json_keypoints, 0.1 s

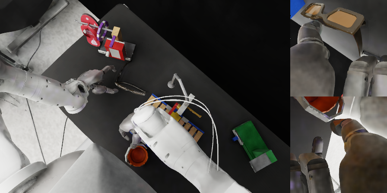R 225 72 122, -41 -42 -81, -19 -83 52, 25, tips -41 -82 195, -38 -112 194, -19 -80 96, 0 -82 92, 20 -87 81. L 360 316 56, 41 -47 -78, 62 77 -14, 85, tips -55 54 200, -56 153 198, -17 78 100, 1 80 93, 21 83 84. Camera 261 25 998, 15 14 -98, 68 -73 0
{"right": {"points": [274.7, 122.1, 219.7, 229.5, 90.9, 110.6, 220.8, 53.7, 134.1], "thumb": [-41.5, -82.1, 194.9], "index": [-37.6, -112.2, 193.9], "middle": [-19.2, -79.7, 96.3], "ring": [0.2, -82.2, 92.4], "little": [20.1, -87.5, 80.8]}, "left": {"points": [311.0, 373.0, 150.2, 392.4, 356.7, 48.9, 327.1, 276.1, 63.6], "thumb": [-55.2, 54.3, 199.7], "index": [-56.0, 152.8, 198.4], "middle": [-16.7, 78.4, 100.4], "ring": [1.1, 79.8, 92.8], "little": [20.8, 82.6, 84.4]}}

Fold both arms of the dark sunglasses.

{"right": {"points": [274.5, 122.2, 219.7, 229.7, 92.3, 109.8, 220.5, 52.5, 134.8], "thumb": [-41.3, -82.4, 194.7], "index": [-37.3, -111.6, 193.6]}, "left": {"points": [303.8, 368.1, 144.3, 392.4, 356.5, 48.0, 329.3, 271.1, 59.5], "thumb": [-55.0, 54.9, 199.8], "index": [-55.9, 152.7, 198.5], "ring": [1.2, 79.7, 92.9]}}
